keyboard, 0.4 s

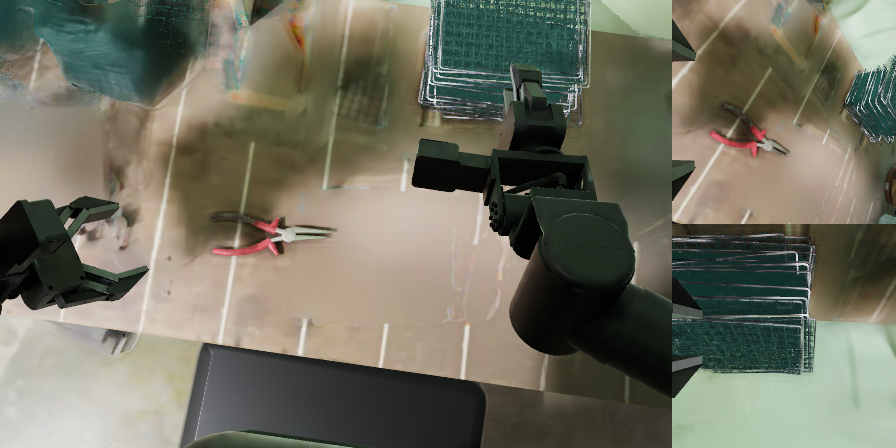R 215 774 290, 6 54 84, 4 -84 53, 29. L -239 777 106, 63 70 32, 46 0 -89, 74. Camera 907, 0 99 16, 100 0 0

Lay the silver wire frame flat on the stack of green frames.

R> a3 r33 s54 z13
